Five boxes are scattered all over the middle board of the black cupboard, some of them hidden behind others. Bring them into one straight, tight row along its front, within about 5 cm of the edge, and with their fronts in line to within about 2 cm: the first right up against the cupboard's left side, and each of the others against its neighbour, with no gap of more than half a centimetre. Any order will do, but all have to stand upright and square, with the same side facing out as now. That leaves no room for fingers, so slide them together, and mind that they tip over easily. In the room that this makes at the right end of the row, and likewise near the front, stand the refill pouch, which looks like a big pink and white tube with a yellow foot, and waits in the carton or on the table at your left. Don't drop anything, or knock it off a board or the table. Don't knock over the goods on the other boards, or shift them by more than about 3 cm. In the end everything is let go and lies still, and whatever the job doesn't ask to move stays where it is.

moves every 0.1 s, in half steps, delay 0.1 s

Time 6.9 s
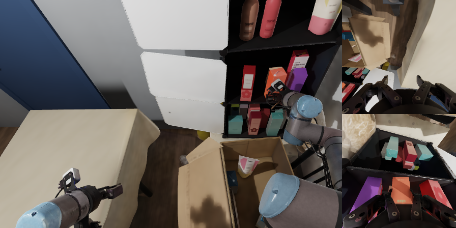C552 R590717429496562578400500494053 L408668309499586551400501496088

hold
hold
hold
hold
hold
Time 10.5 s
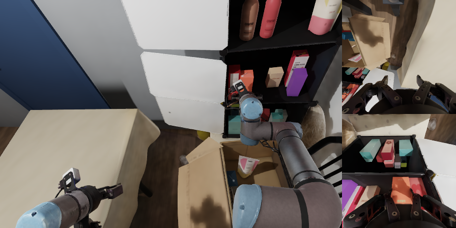C552 R553716433513562577401500516053 L408668309499586551400501496088

R483510508
R489508506
R495506504
R498504504
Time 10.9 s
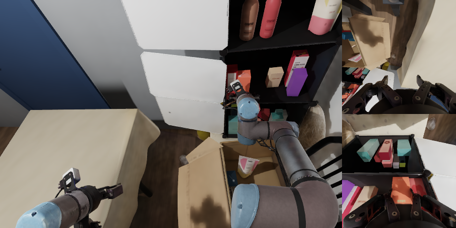C552 R551716434513562577401500516053 L408668309499586551400501496088

R500504503
R501504502
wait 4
R500502500500500500514
R500502497500500500514
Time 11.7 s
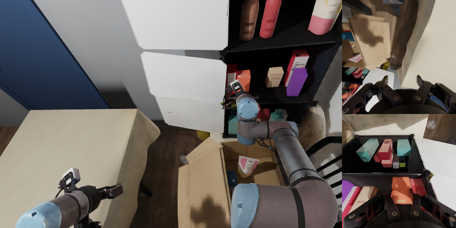C552 R551717435513562577401500516053 L408668309499586551400501496088

R500502497500500500514
R499502496500500500514
R498500494500500500508
R500498493
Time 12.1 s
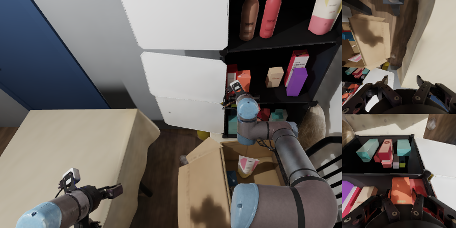C552 R551717434513562577401501517067 L408668309499586551400501496088

R496496485
R496494478
R495492474
R494492472
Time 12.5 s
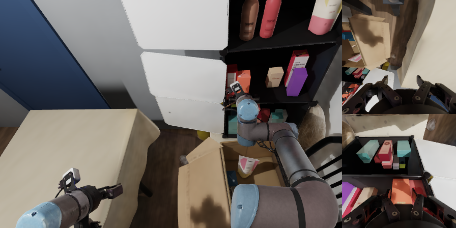C552 R551718432513562577401501517067 L408668309499586551400501496088

R496502475501500502460
R497512480501500502460
R499518486501500502460
R500520490
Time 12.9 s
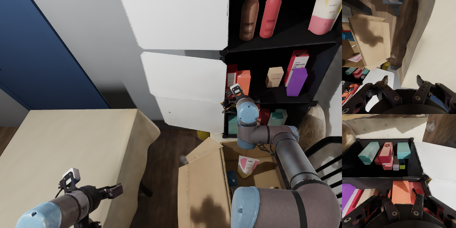C552 R550719430513562577401500517054 L408668309499586551400501496088

R501518494502500499472
R503518498502500499488
R504516512
R505510524
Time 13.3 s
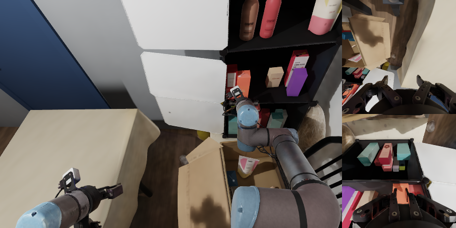C552 R550721429513562577401500516027 L408668309499586551400501496088

R507506532
R508502537
R506502528
R505500519
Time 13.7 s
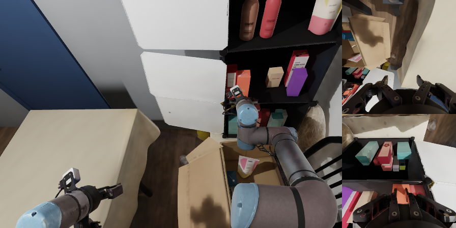C552 R551722433513562578401500516026 L408668309499586551400501496088

R504500512
R502498506
R502498503
hold
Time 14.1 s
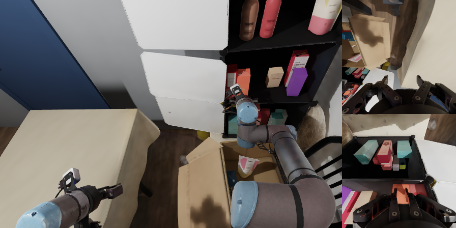C552 R551723434513562578401500516026 L408668309499586551400501496088

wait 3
R499494486
R499490473
R516482468
R532476466
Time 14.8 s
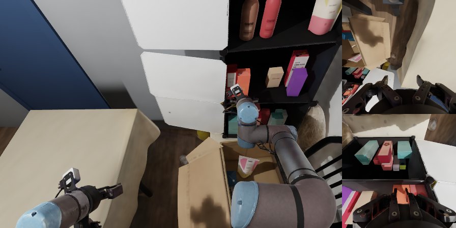C552 R552722432513562577401501517026 L408668309499586551400501496088

R562468465500502500507
R586462464500502500507
R619454458500502500514
R644446455500502500514
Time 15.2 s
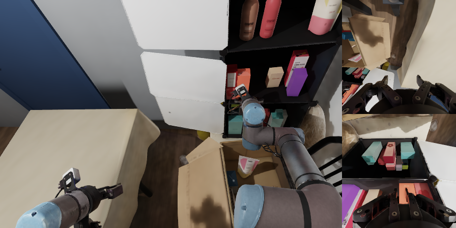C552 R560718428514562577401501517032 L408668309499586551400501496088

R665440449500504500516
R680436445500504500515
R686434443500504500517
R687432442500504500515
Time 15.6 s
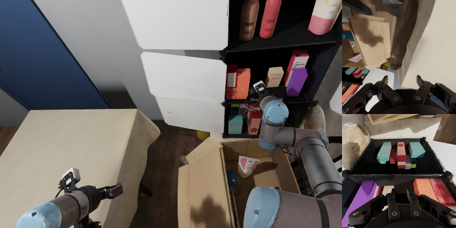C552 R577712423515562577402501518043 L408668309499586551400501496088

R673438445500502500514
R658442449500502500513
R629452458500502500509
R608458467501502502508
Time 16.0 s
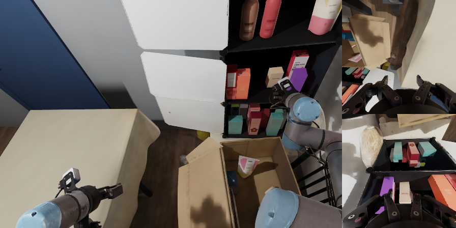C552 R601704416516562577402500520059 L408668309499586551400501496088

R580468476501502502506
R559474482
R537482489
R521488494
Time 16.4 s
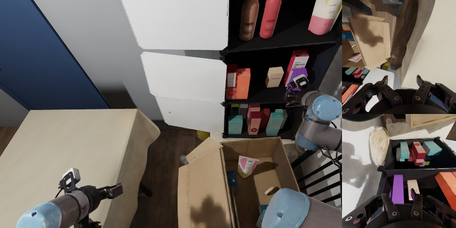C552 R610701413516562577402500521064 L408668309499586551400501496088

R510492497
R504494499
R502496499
hold
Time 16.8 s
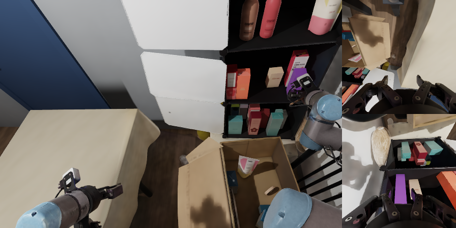C552 R612700413516562577402500521064 L408668309499586551400501496088

hold
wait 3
R501516512
R503530523
R508550540499498498505
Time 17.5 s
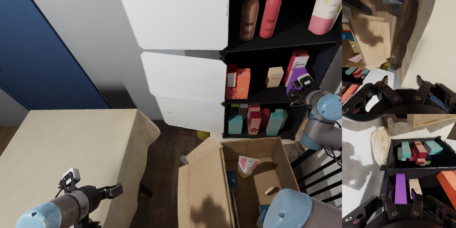C552 R612700413516562577402500521064 L408668309499586551400501496088

R510568553499498498505
R512578561500498500508
R512584569500498500508
R514576570
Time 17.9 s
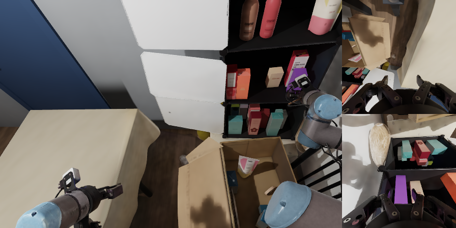C552 R613708419516562577402500520070 L408668309499586551400501496088

R514564570
R513548566
R511534560
R509522551
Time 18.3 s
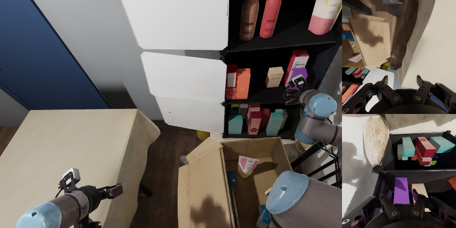C552 R615715427515562577402500520073 L408668309499586551400501496088

R507518542
R505512529500500500460
R503508518500500500460
R502504509500500500460
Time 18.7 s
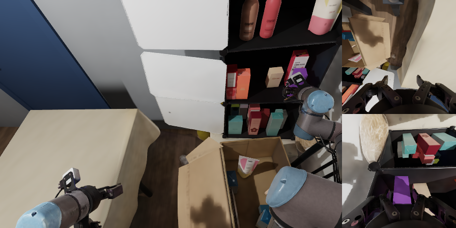C552 R616716432515562577402500520073 L408668309499586551400501496088

R501504504
R498502501498500501473
R498502501498500501487
R498504501498500501489
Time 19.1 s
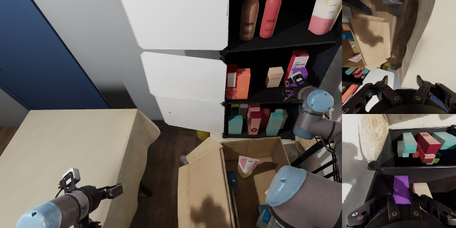C552 R616716432515561577402500520044 L408668309499586551400501496088

R498504501500500500489
R498504501500500500489
hold
hold
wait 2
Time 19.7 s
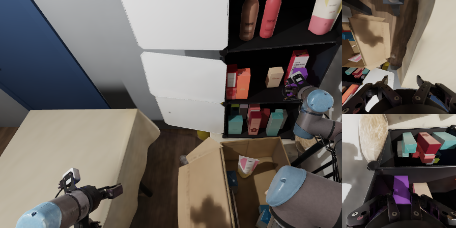C552 R616716433515561577402500520044 L408668309499586551400501496088

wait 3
R498492497
R495482494
R478482491
R461482492
R431482492
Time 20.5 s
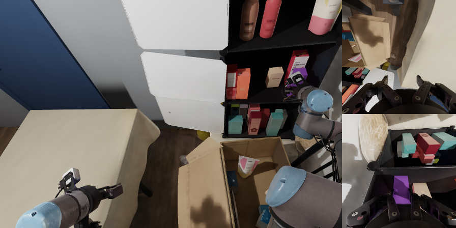C552 R614716432515562577402500520044 L408668309499586551400501496088

R408484492
R384484491
R369486490
R359488490
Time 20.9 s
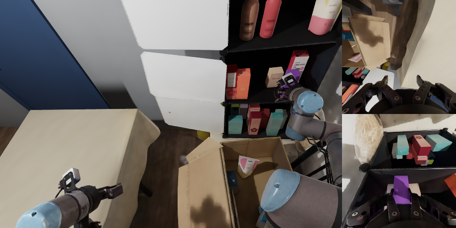C552 R603716431515562577402500520044 L408668309499586551400501496088

R351488491
R349488490
R349488490
R359488490502498499490
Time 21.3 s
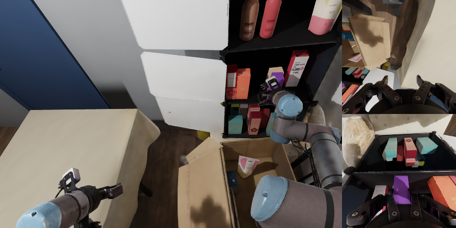C552 R585716430515562577402500520044 L408668309499586551400501496088

R370488492
R395492498
R416494506
R442498507
